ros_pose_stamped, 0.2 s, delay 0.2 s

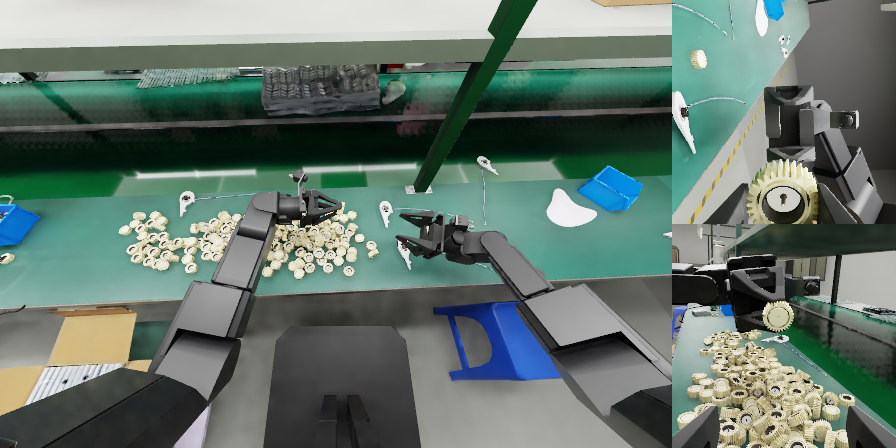R 476 -143 181, 27 95 18, 96 -28 6, 59. L 515 22 205, 10 -99 -13, -15 -14 98, 30. Base. Camera 218 24 645, 50 0 -87, 0 -100 0
right_pose: {position: {x: 0.4763, y: -0.1430, z: 0.1808}, orientation: {x: -0.499, y: -0.402, z: -0.625, w: 0.446}}
right_gripper: {position: 0.0590}
left_pose: {position: {x: 0.5150, y: 0.0223, z: 0.2046}, orientation: {x: 0.752, y: -0.024, z: 0.085, w: 0.654}}
left_gripper: {position: 0.0303}
base: {forward: 0.0000, left: 0.0000, turn_left: 0.000}

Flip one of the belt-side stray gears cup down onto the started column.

right_pose: {position: {x: 0.4697, y: -0.1223, z: 0.1936}, orientation: {x: -0.432, y: -0.406, z: -0.648, w: 0.478}}
right_gripper: {position: 0.0596}
left_pose: {position: {x: 0.4980, y: -0.0034, z: 0.2204}, orientation: {x: 0.699, y: -0.020, z: 0.080, w: 0.710}}
left_gripper: {position: 0.0233}
base: {forward: -0.0002, left: -0.0003, turn_left: 0.000}
